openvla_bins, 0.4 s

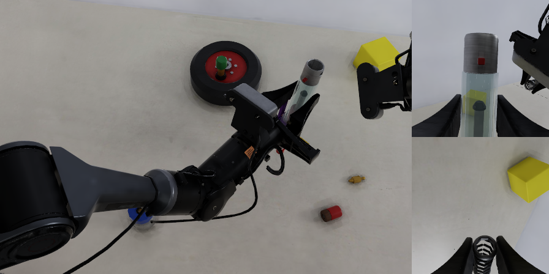R 346 -76 682, 31 4 95, -8 -100 6, 21. L 151 -65 643, 72 -64 28, 69 61 -39, 30. Camera 722, 0 -49 -87

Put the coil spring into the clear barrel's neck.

97 110 90 160 97 200 0 128 128 128 128 128 128 0
